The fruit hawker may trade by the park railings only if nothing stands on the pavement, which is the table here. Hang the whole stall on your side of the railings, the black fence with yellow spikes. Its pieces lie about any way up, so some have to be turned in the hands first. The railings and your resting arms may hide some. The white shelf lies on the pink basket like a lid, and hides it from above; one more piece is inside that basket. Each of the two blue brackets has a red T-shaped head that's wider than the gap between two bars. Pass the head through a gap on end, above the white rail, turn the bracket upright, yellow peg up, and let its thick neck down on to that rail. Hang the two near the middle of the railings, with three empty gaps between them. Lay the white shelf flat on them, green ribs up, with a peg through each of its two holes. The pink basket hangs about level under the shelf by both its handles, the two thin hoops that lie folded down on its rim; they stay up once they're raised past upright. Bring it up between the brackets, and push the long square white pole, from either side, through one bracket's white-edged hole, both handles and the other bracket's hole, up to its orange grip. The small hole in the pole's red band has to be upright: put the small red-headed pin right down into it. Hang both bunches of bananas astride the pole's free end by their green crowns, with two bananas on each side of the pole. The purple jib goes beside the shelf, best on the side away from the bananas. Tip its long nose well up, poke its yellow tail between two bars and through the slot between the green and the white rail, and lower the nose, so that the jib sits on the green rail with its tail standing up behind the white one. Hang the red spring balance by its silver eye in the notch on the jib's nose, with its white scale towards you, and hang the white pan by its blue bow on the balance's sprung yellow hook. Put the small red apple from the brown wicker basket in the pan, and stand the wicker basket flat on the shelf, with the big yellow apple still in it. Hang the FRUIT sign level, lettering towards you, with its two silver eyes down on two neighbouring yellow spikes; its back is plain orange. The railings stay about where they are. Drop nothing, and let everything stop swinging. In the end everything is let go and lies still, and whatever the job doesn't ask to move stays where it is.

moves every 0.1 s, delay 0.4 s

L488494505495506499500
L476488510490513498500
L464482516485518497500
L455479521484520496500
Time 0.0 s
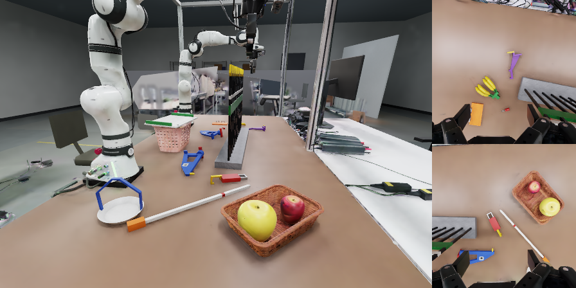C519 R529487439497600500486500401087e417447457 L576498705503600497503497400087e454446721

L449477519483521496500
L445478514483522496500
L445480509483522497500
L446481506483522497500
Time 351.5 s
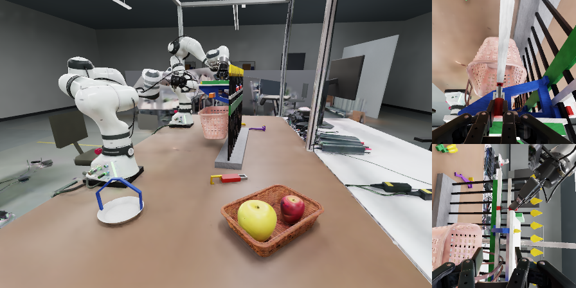C519 R466516615598521507521402502052e331507514 L509517634495573432600499491016e415445745

hold
hold
hold
hold
hold
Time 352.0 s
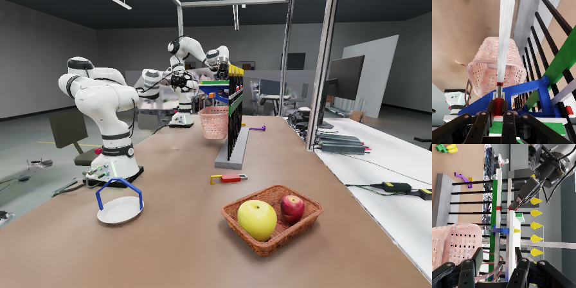C519 R466516615598521507521402502052e331507514 L509517634495573432600499491016e415446745

L500502500
L500503500
L500505499
L500506499
L501506499
L501507499
L501508500
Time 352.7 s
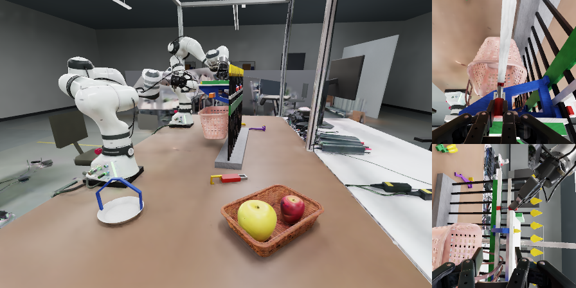C519 R466516615598521507521402502052e331507514 L508517634495573432600499491016e415446745

L501509500
L501508500
L500506500
L500505499
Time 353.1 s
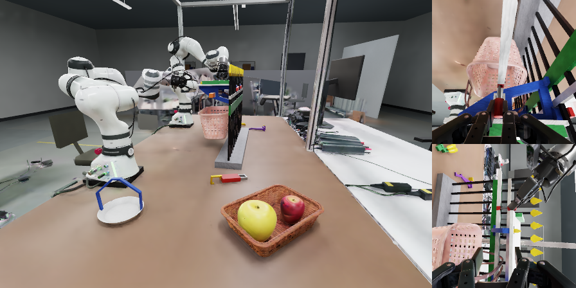C519 R466516615598521507521402502052e331507514 L508518634495573431600498492016e415446745

L500505499
L500505499
L500505499
L500503500
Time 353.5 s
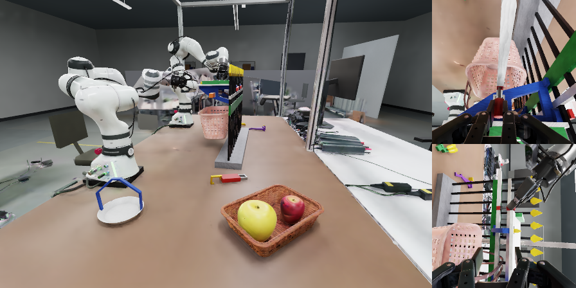C519 R466516615598521507521402502052e331507514 L508519634496573431600498492016e415446745

hold
hold
hold
hold
hold
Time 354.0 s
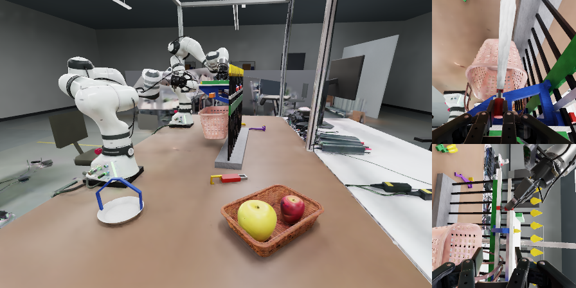C519 R466516615598521507521402502052e331507514 L508521634495573432600499491016e415445745

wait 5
L500501500
L500504500
L500506500
L500509500
L500511500
L500514500
L500512500
L500511500
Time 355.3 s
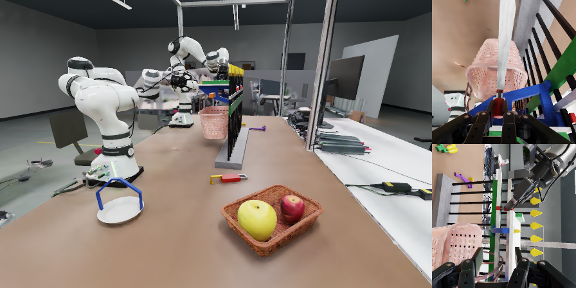C519 R466516615598521507521402502052e331507514 L508521634495573432600499491016e416445745

L500508499
L500507499
L500507500
L500507500
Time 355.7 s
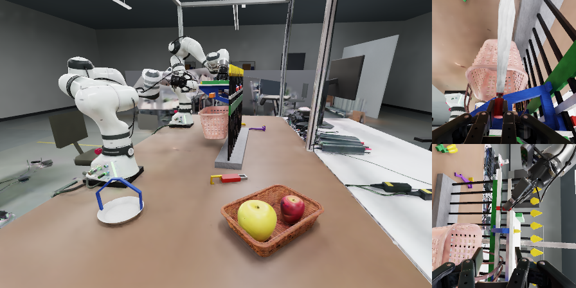C519 R466516615598521507521402502052e331507514 L509522634494573431600499491016e416445745

L500506500
L500504500
hold
hold
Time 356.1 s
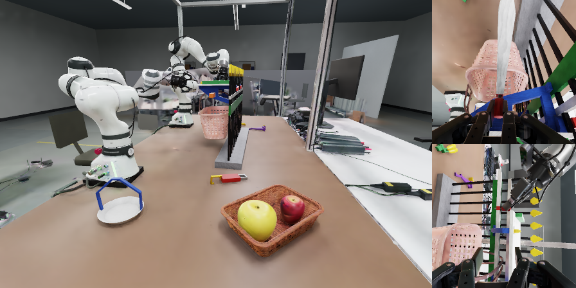C519 R466516615598521507521402502052e331507514 L508523634494573432600499491016e417445744

hold
hold
L500500500500500500518
L500500500500500500518
